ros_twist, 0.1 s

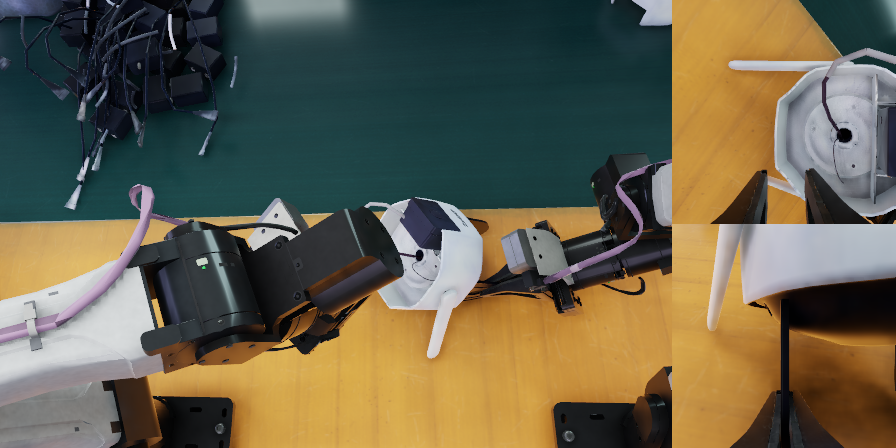R 164 -125 41, -15 89 -44, 99 17 1, 3. L 143 35 145, 35 -26 -90, 60 -67 43, 19. Camera -12 -15 690, 37 11 -92, 2 -99 -11

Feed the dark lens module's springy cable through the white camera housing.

right_twist: {linear: {x: 0.000, y: 0.000, z: 0.000}, angular: {x: 0.00, y: 0.00, z: 0.00}}
right_gripper: {position: 0.000}
left_twist: {linear: {x: -0.067, y: 0.005, z: -0.003}, angular: {x: 0.10, y: -0.47, z: -0.52}}
left_gripper: {position: 0.024}
